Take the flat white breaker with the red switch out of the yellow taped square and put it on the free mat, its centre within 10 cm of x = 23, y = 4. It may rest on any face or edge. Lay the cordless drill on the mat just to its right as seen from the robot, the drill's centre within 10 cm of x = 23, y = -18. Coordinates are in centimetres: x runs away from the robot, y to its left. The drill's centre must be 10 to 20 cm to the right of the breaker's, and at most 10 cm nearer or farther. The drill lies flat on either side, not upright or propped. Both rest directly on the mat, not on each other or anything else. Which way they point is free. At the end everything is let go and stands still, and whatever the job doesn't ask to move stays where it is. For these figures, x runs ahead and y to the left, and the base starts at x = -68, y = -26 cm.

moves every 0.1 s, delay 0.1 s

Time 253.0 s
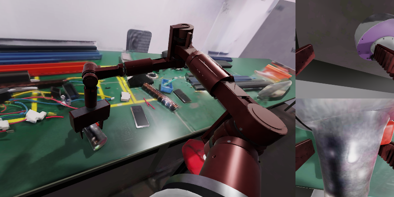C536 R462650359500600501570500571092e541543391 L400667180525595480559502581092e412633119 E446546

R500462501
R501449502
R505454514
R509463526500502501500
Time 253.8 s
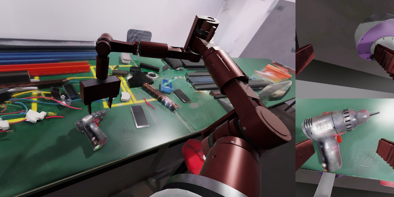C536 R468627378499600500578501563092e556535393 L400667181525595480559502581092e412633119 E446546

R521507554500516500500
R521507553500516500500
R521507553500516500500
R521508554500517500500
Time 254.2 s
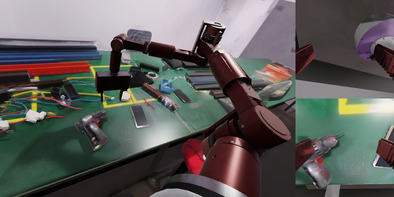C536 R478630404499600501592501540092e566538394 L400667181525595480559502581092e412633119 E446546

R521508553500516500500
R521508553500515500500
R521508553499513500500
R520508553499511500500
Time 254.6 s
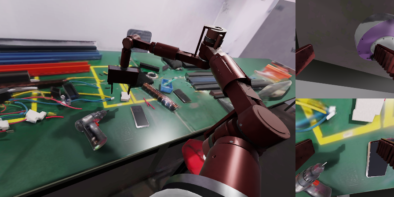C536 R486634425500600501598500521092e569541395 L400667181525595480559502581092e412633119 E446546

R518515546500507500500
R516523540500504500500
R509525522
R502524505
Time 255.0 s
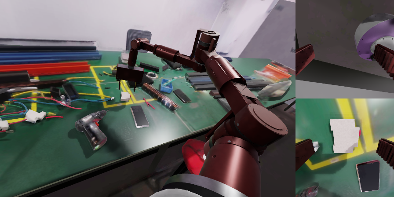C536 R493641444500600500599500511092e567546396 L400667181525595480559502581092e412633119 E446546

R500514501
R501504500
hold
hold
